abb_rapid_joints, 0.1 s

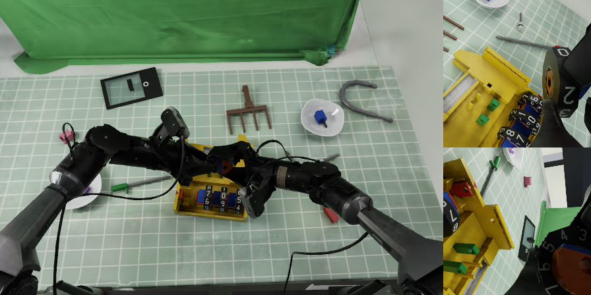R joints 25 85 -43 -77 -41 -24, 280 -2 206, 34 87 -35, 27 27 92, 64. L joints -19 85 -61 -60 56 66, 276 35 220, 13 -80 -58, -84 -40 36, 30. Camera -1 -1 860, 44 0 -90, 0 -100 0
T_ROB_R: MoveAbsJ [24.8,85.1,-42.8,-77.2,-41.0,-24.1], vmax, fine, tool0;
T_ROB_R: g_MoveTo 63.9;
T_ROB_L: MoveAbsJ [-18.6,84.8,-61.0,-59.6,55.8,65.7], vmax, fine, tool0;
T_ROB_L: g_MoveTo 30.2;

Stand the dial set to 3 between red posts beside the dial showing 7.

T_ROB_R: g_MoveTo 22.9;
T_ROB_L: MoveAbsJ [-19.9,85.5,-60.1,-60.1,53.3,66.1], vmax, fine, tool0;
T_ROB_L: g_MoveTo 30.4;
